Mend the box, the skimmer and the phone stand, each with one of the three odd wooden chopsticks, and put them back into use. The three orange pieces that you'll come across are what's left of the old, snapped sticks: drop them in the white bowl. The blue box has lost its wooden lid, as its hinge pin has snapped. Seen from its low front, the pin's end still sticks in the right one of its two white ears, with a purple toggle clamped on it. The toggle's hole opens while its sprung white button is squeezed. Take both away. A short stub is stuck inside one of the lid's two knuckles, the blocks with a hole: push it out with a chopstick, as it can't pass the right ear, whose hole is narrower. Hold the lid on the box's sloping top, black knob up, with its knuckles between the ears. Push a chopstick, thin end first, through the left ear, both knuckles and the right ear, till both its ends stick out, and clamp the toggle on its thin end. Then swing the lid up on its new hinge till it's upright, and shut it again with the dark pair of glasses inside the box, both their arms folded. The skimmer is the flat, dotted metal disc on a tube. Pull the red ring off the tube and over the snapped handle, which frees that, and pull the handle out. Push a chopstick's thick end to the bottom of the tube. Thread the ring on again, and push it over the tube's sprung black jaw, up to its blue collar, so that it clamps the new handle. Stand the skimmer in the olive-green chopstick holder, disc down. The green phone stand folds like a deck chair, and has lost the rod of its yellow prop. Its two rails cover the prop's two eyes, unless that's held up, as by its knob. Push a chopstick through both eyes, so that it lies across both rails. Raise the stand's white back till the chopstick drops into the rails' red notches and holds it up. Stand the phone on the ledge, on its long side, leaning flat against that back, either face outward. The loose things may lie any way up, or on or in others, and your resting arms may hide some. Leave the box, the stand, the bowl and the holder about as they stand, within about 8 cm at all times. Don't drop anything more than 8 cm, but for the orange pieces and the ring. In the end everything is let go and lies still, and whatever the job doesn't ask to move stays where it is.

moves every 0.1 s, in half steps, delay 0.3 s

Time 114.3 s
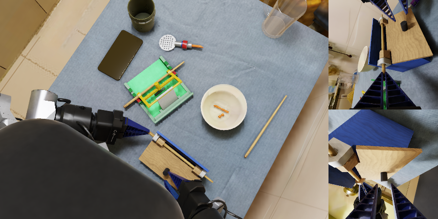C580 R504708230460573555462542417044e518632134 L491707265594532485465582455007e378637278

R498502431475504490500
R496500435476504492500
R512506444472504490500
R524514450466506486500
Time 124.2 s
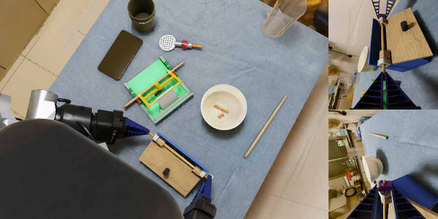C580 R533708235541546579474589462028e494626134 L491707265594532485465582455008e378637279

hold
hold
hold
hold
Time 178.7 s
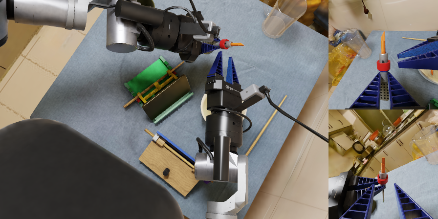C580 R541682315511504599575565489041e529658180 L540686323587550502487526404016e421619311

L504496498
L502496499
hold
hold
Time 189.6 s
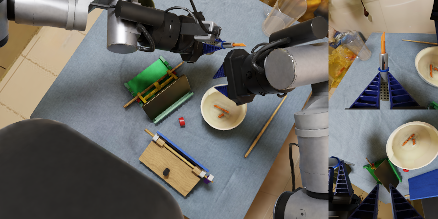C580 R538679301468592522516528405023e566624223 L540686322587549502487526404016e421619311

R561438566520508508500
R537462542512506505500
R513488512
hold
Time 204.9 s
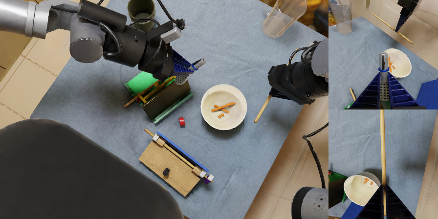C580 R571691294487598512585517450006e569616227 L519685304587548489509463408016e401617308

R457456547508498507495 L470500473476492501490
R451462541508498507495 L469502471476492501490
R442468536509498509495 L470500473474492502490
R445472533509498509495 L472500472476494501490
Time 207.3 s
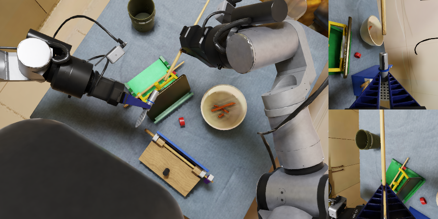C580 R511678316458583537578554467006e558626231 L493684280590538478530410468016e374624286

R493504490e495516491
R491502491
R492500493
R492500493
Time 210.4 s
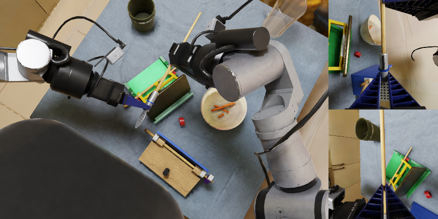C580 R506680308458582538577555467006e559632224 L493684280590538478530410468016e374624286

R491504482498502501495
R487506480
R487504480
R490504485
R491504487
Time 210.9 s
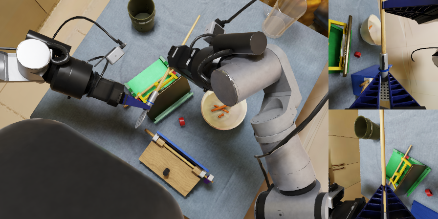C580 R505680305458582539576555465006e560633223 L493684280590538477530410468016e374624286

R490504485
R490504485
R491504487
R491506487
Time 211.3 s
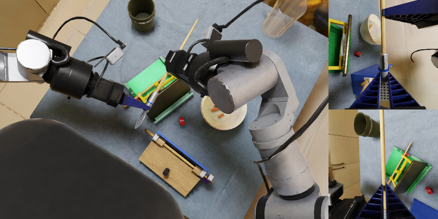C580 R504681303458582539576555466006e560634221 L493684280590538477530410468016e374624286

R490506485
R490506485
R492504488
R495502491
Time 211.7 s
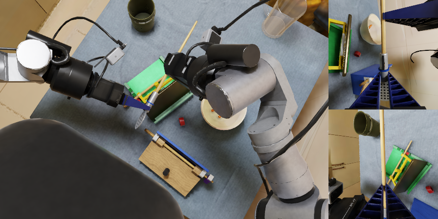C580 R503681301458582539576555466006e560634220 L493684280590538478530410468016e374624286

R495502491
R496504493
R495504494
R495504494
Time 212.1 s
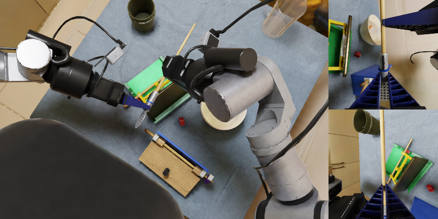C580 R502681301458582539576555466006e560635219 L493684280590538478530410468016e374624286

R495504494
R495502496
R495502496
R497502495
R497502495
R496502497
R496502497
R498502496
R498502496
R496502497
R496502497
R498502496
R498502496498498501514
R496502497498498501514
R500500500498500501510
R505496506 L499500494
R505496506 L499500494
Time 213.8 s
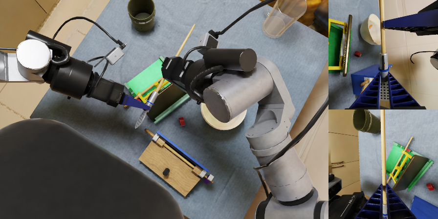C580 R501682299457582537576555466018e560635219 L493684281590538478530410467016e374624286

R502498504 L499500494
R502498504 L500500496
hold
hold
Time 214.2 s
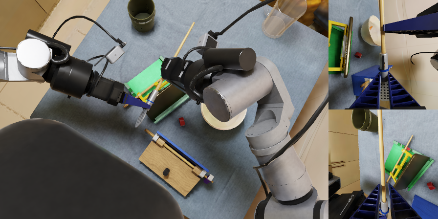C580 R501682300457582537576555465019e560635220 L493684280590538478530410468016e374624286

R512478487
R524454477499502498500
R525458474494510496523
R516472474487516496523
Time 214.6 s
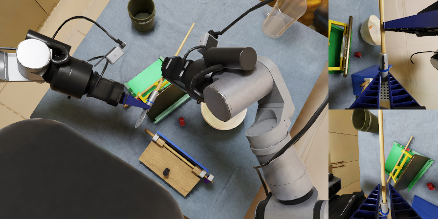C580 R502680299457582537576555465019e561634219 L493684280590538478530410468016e374624286

R512488471481522494513
R511494474480526492500
R509502473478526493500
R506506472478524493500
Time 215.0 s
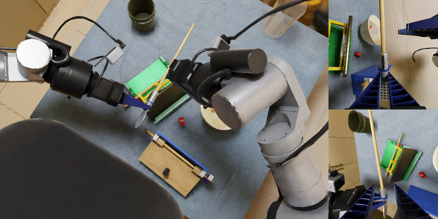C580 R507674293464587534572549451041e564631219 L493684280590538478530410468016e374624286

R509522473478524493500
R509534473478526493500
R510552472478526493500e503492505
R508564471478524493500e504494503
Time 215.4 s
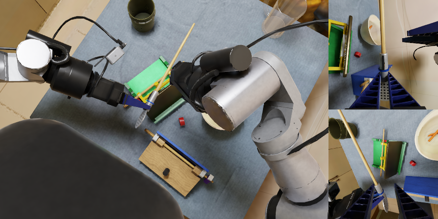C580 R510677287476594524561534428042e563629222 L493684280590538478530410468016e374624286

R509544482486514494500
R504546487489512497500
R506560486487516496500
R504572478485516497500e492512497
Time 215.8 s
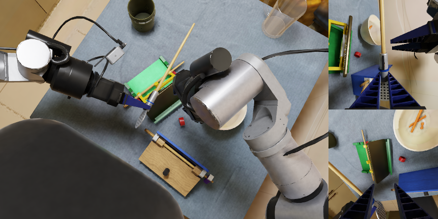C580 R511686283482597516551523417042e563630222 L493684280590538478530410468016e374624286

R503570480485516497500e492510497
R510572479484516495500
R506568481487516496500
R503546485492512497500
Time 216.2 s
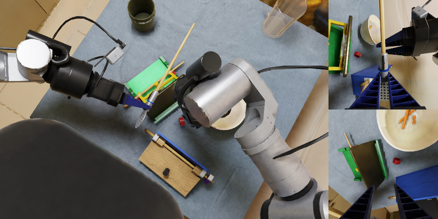C580 R513700280487599508540512409042e560633222 L493684280590538478530410468016e374624286

R500536487493508499500
R502536490492508497500
R503536487492508497500
R500528491495508498500
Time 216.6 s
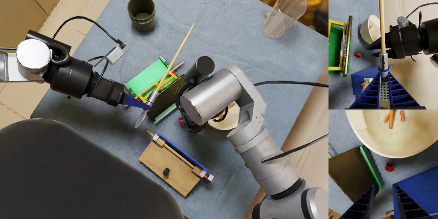C580 R514710278489599503533506406042e558635222 L493684280590538478530410468016e374624286

R500524491495506498500
R499520494
R502518495496504500500
R501516493
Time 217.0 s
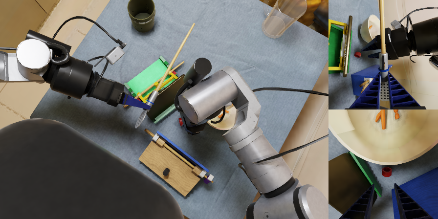C580 R514714276491600500529502404042e556637222 L493684280590538478530410468016e374624286

R499514494497502499500
R499514494497502499500
R499512494
R500508496
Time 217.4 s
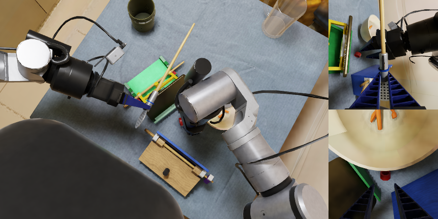C580 R515717276491600498527500404042e555638223 L493684280590538478530410468016e374624286

R498504496
R499502498
R497502499
R496502497
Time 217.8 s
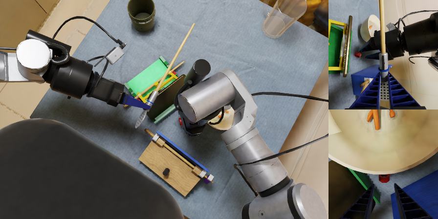C580 R515718275491600497526500404042e554638222 L493684280590538478530410468016e374624286

R499502498
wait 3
R500512500500502500500
R500522500
R501524497
R501518497
R500514500
R500514500499502498500
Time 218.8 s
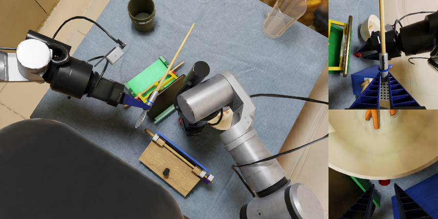C580 R514722275491600497525500403042e553639222 L493684280590538478530410468016e374624286

R500514500
R499514498
R499512498
R499506498500500500460
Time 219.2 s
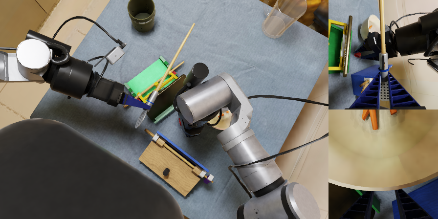C580 R514725275492600497525499403042e552640222 L493684280590538478530410468016e374624286

R500502500500500500460
R500500500500500500473
R500500500500500500477
R500500500500500500477
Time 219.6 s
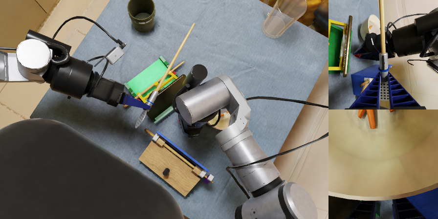C580 R514726275492600497524499403024e552640222 L493684280590538478530410468016e374624286

R500500500500500500477
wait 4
R501470502
R501440502
R499442507
R498472505 L470496499500510500490
R501494502 L440490497501520502490
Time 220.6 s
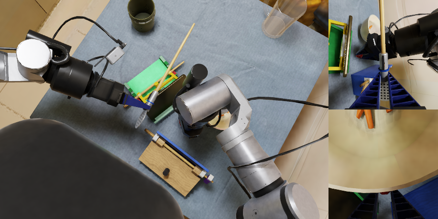C580 R514719275492600497524499403024e553639222 L493684280590538478530410468016e373623286

L437494510502516504490
L440492506502516504490
L432492503503520505490
L439494504503516505490
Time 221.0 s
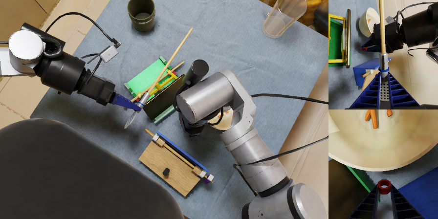C580 R514718275492600497524499403024e554638222 L483682279586539467526411464016e371619286

L440492506502516504490
L431490502502520504490
L440494506504516503490
L441492503502518504490e492484497
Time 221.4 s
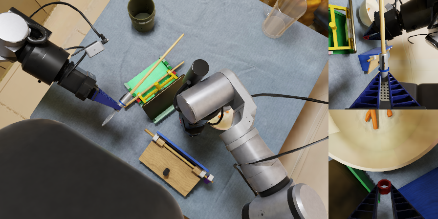C580 R514717275492600497524499403024e555638223 L470680278579541455523412458016e368613286

L431490502502520504490
L440492506502516504490
R495478521511494503490 L471498504501506502490
R492456542522488507490 L494500505
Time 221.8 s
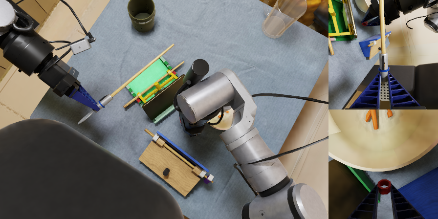C580 R514717275492600497524499403024e555638222 L457678278571544445518413454016e367610286

R489448548524486508490 L500500504
R490448546524488508490
R489446548524488508490
R491450547522488507490
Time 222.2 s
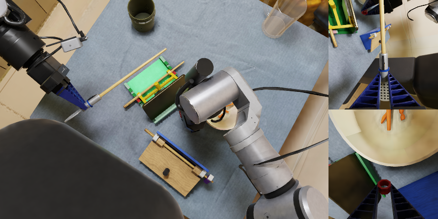C580 R514711281488599508530511405024e557636222 L454678278570544444517413453016e366608286

R489450548522486509490
R489448548524486508490
R491450545523488506490
R490448546524488508490
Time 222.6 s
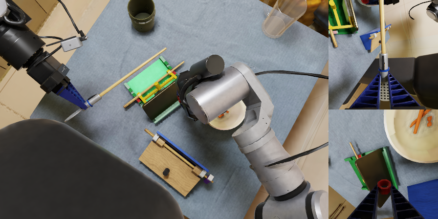C580 R512701291481596522538528412024e560634221 L454678278570544444517413453016e366608286

R491446547524488508490
R491450545522488507490
R490450546522488507490
R492450547522488509490
